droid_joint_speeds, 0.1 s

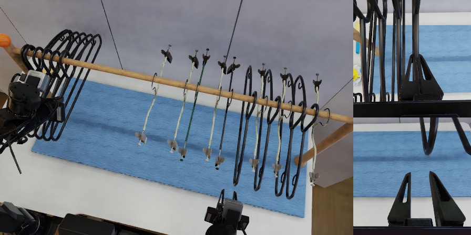R joints 37 53 -31 7 -33 17, 214 -278 186, 92 0 -39, 0 -100 0, 28. L joints -24 93 -108 56 18 -16, 338 239 292, 76 1 -65, 1 -100 0, 4. Camera 51 -167 982, 41 10 -91, 24 -97 0

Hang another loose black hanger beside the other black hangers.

[0.00, 0.00, 0.00, 0.00, 0.00, 0.00, 0.70, 0.00, 0.04, -0.12, 0.09, 0.00, 0.00, 1.00]
